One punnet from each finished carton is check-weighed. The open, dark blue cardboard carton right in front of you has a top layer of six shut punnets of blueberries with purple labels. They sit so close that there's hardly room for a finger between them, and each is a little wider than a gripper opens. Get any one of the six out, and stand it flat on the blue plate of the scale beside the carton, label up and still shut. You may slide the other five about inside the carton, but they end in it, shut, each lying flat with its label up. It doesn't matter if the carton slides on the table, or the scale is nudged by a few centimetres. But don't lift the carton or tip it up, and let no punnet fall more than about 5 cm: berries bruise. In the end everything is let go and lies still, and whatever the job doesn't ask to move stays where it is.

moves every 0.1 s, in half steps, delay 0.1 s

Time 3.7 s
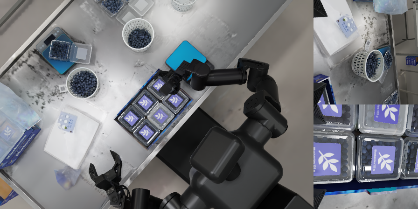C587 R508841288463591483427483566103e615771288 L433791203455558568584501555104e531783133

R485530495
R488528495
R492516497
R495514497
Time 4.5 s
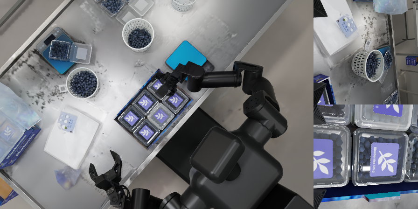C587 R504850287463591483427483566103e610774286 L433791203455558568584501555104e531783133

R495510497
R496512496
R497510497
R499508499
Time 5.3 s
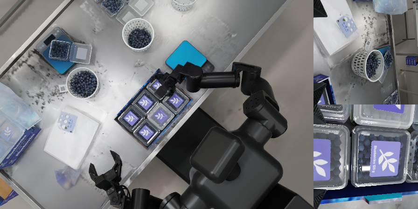C587 R503852287463591483427483566102e609774285 L433791203455558568584501555104e531783133

R500502500500502500483
R501502499500502500490
R501502499500500500490
R501502499500500500490
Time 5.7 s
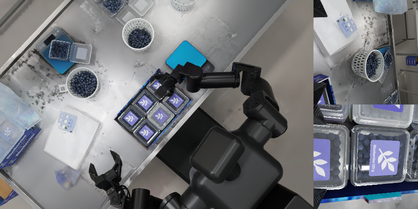C587 R503852287462591483427482566102e609775285 L433791203455558568584501555104e531783133

hold
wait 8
R503490497
R506478495
R509450495
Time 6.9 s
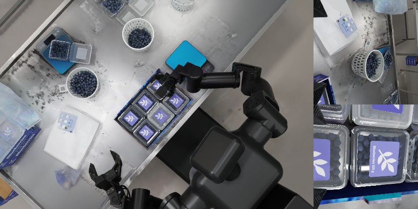C587 R504851286463591483427483567102e610774285 L433791203455558568584501555104e531783133

R509428498
R523426528
R540434553
R549458572
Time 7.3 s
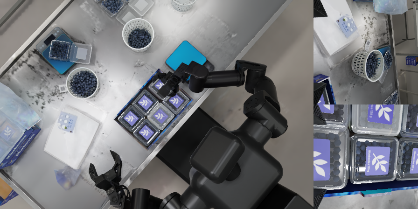C587 R509839289463591482427484566102e616771288 L433791203455558568584501555104e531783133

R545476568
R542490562
R545494562
R548494562
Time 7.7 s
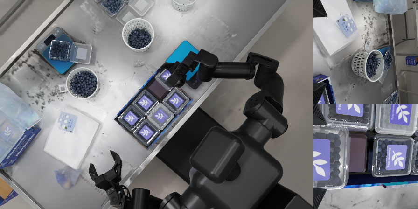C587 R518836300463591482427483566102e624764292 L433791203455558568584501555104e531783133

R549494561
R549496561
R551496559
R552498558
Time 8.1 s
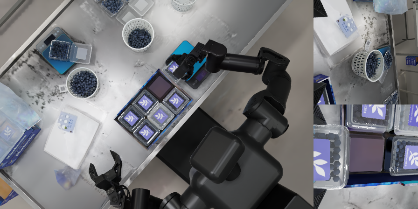C587 R527836311463591482427483566102e631759294 L433791203455558568584501555104e531783133

R551506557
R549516555
R547518552
R535528542
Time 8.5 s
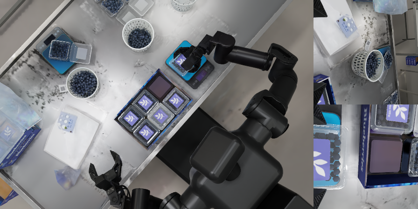C587 R537839320463591482427483566102e634755295 L433791203455558568584501555104e531783133

R521534529
R513534518
R505524512
R501518510
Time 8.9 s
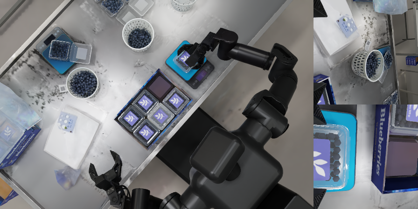C587 R541845324463591483427483566102e634755294 L433791203455558568584501555104e531783133

R497516505
R494512503
R494510503
R493508504
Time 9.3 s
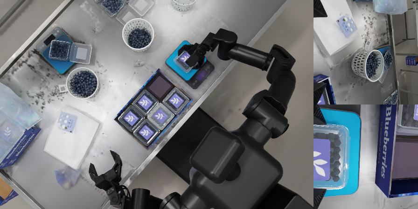C587 R542849325463591483427483567102e633757294 L433791203455558568584501555104e531783133

R494504505
R493502504
R493504504
R493506501
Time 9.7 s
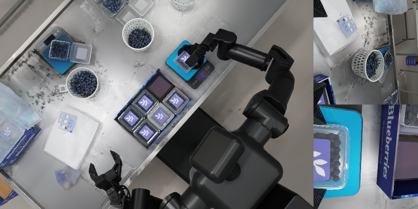C587 R542851325463591483427483567102e632758294 L433791203455558568584501555104e531783133

R494500503
hold
hold
hold
R497500500500500500514
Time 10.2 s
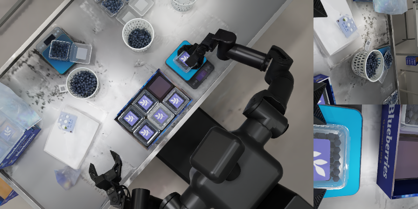C587 R542851326463591483427483567102e632758294 L433791203455558568584501555104e531783133

R497498500
R501496499
R504492499
R511482501
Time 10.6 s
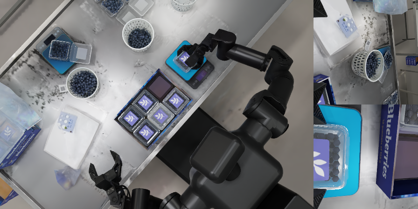C587 R542851325463591483427483566102e633757294 L433791203455558568584501555104e531783133

R518474502
R533456500
R544444498
R548438500
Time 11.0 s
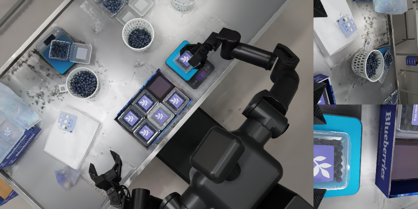C587 R547843325462591483428483567102e638751294 L433791203455558568584501555104e531783133

R551438497
R534462499
R516490499
R503500497
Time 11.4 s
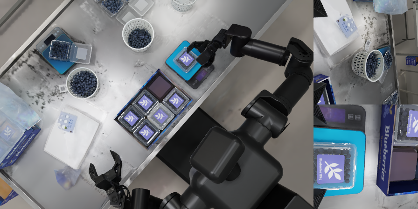C587 R553835325463591483427483567102e645742296 L433791203455558568584501555104e531783133

hold
hold
hold
hold
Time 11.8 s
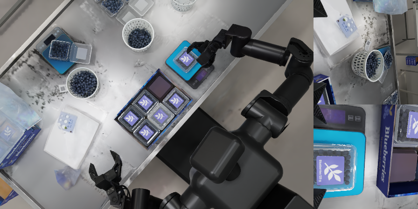C587 R553835324463591483427483567102e645742296 L433791203455558568584501555104e531783133

hold
hold
hold
hold
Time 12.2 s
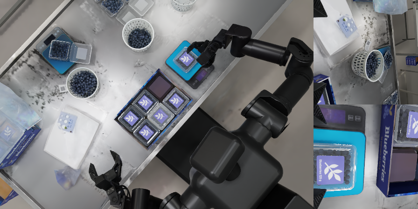C587 R553835324463591483427483567102e645742296 L433791203455558568584501555104e531783133

hold
hold
hold
hold
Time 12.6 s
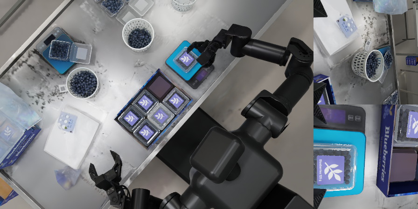C587 R553835324463591483427483567102e645742296 L433791203455558568584501555104e531783133

done
